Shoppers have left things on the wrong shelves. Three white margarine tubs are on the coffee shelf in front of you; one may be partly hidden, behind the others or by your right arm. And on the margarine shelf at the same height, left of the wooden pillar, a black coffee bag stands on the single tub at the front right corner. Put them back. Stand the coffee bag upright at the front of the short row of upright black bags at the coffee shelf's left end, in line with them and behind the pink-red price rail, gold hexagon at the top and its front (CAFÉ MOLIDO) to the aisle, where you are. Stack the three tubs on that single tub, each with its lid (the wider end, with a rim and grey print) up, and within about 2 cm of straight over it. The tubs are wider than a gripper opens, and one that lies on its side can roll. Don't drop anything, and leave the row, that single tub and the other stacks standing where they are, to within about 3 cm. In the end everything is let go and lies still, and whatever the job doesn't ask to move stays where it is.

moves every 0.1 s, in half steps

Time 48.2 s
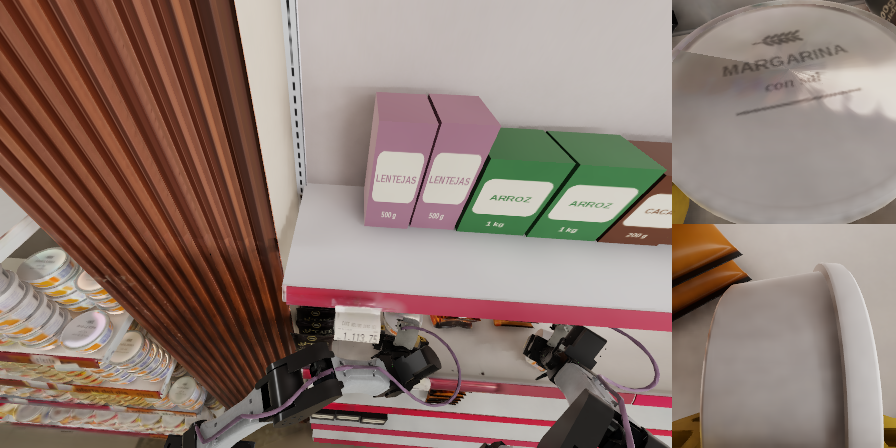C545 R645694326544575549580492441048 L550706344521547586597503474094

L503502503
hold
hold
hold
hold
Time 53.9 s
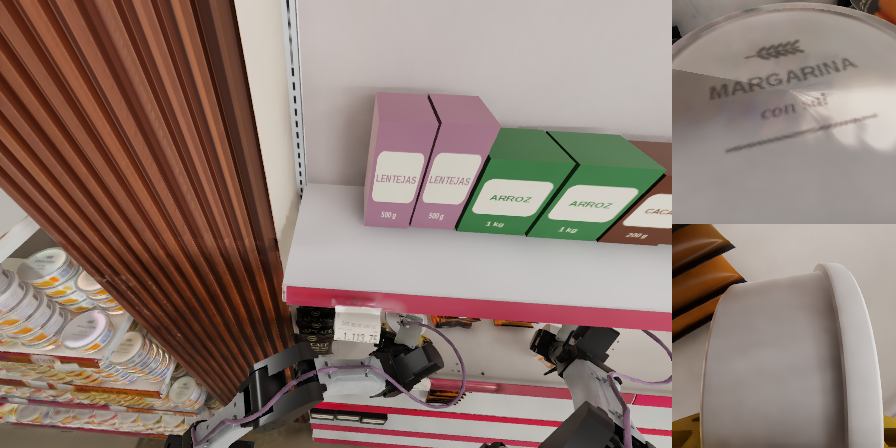C545 R645686326544576548580491440048 L549695340526549583595503469093

L497512501
L498510499
L498510499
L500510500
L500508500
L500508500
L500508500
L500508500
L500508500
L500508500
L500508500
L500508500
L500508500
L500506500
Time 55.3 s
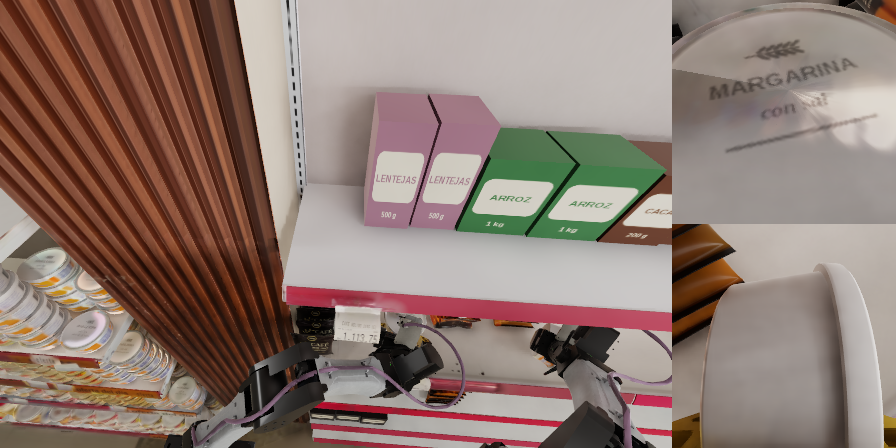C545 R645686326544575549580492440048 L549696340525550583595504469093

hold
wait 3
L494490492502502501490
L487482483502506501490
L455456456502514501490
L429420433502520501490
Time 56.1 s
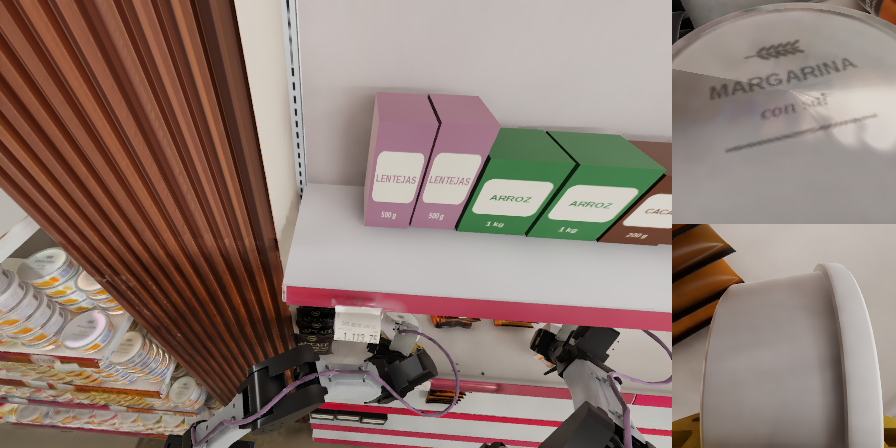C545 R645686326544575549580492440048 L542701336523552582593511466093

L418374423504526493490
L460374449504522482490
L459384451504524482490
L455422456500526487490
L432450449496528499490
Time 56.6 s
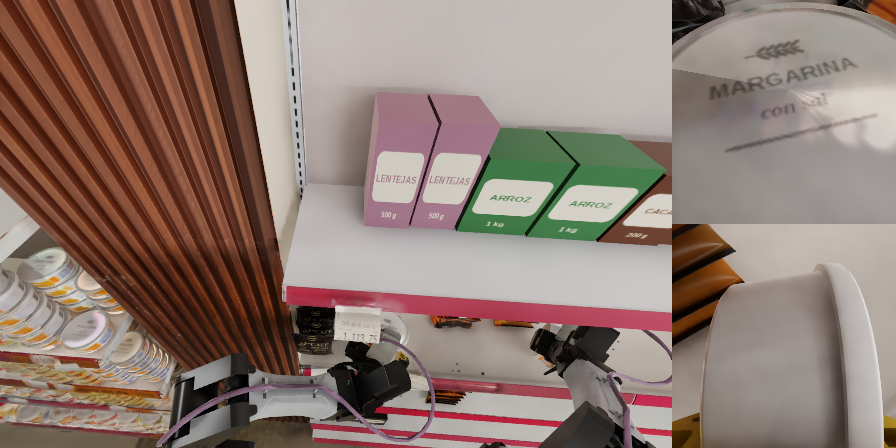C545 R645686326544575549580492440048 L528683325535549580589510455093

L438446453497528497490
L462446461496524494490
L458452461496528494490
L447462462494530498490
L430470456493534502490
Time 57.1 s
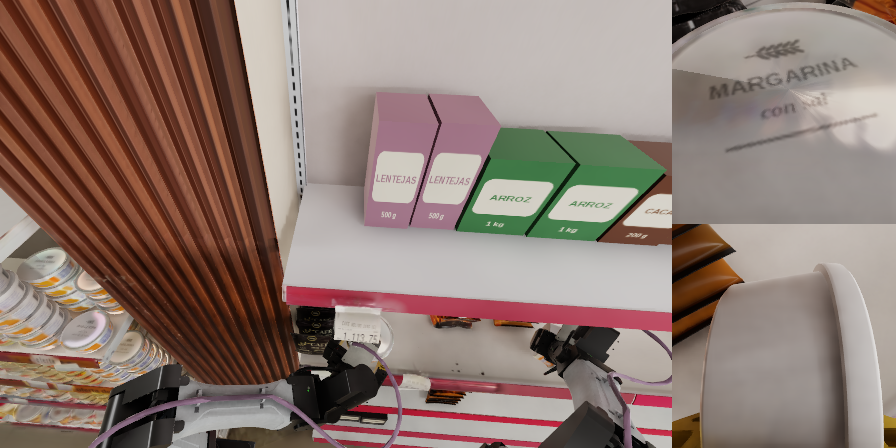C545 R645686326544575549580492440048 L515675318545549575582510444093

L449470463494530500490
L447470470492532499490
L440478472489534503490
L424486467486538506490
L441488466488534505490
